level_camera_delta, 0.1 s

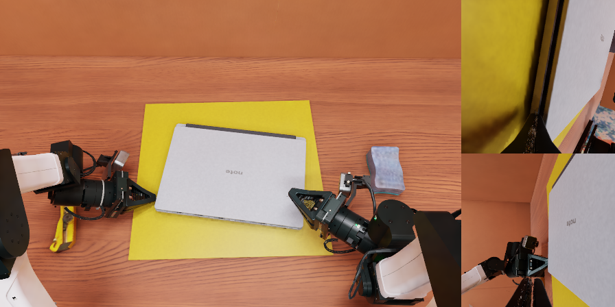R 124 650 251, -78 15 61, 16 99 -5, 0. L -183 729 276, 84 53 13, 52 -85 12, 0. Camera 753, -1 88 47, 100 1 0

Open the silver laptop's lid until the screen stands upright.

R506505507497508500500 L514483502504494495500
